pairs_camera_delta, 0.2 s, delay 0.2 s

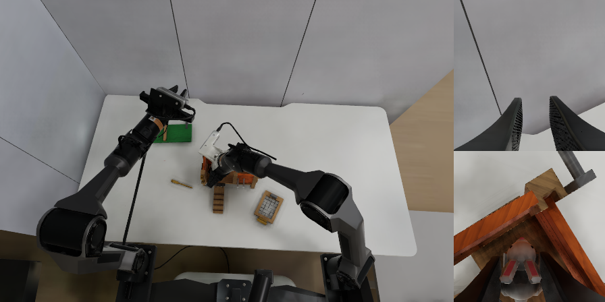R -40 64 942, -32 22 92, 52 -77 37, 30. L -140 -175 801, 39 -71 58, 90 43 -9, 23. Camera 968, 1 -42 -91

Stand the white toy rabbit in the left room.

R: position x=+2 y=+1 z=+2 rotation rx=+0.4 ry=+0.3 rz=-0.7 grip=-4 | L: position x=+0 y=+0 z=+0 rotation rx=+0.0 ry=+0.1 rz=+0.0 grip=+1
